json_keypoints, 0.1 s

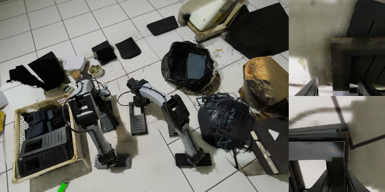R 334 60 40, 0 1 -100, 10 -99 -1, 21. L 373 362 26, 0 0 -100, -86 -51 0, 45. Camera -85 28 963, 47 1 -88, -1 -100 -2
{"right": {"points": [333.4, 59.0, 160.4, 331.6, 80.4, 40.6, 335.7, 39.9, 40.2]}, "left": {"points": [373.6, 361.3, 145.8, 345.4, 345.4, 25.8, 401.1, 378.3, 25.8]}}

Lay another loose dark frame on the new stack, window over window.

{"right": {"points": [330.9, 55.9, 150.2, 328.4, 68.6, 30.2, 331.0, 42.2, 30.3]}, "left": {"points": [369.5, 359.7, 136.5, 339.3, 343.0, 17.0, 395.1, 375.9, 15.9]}}
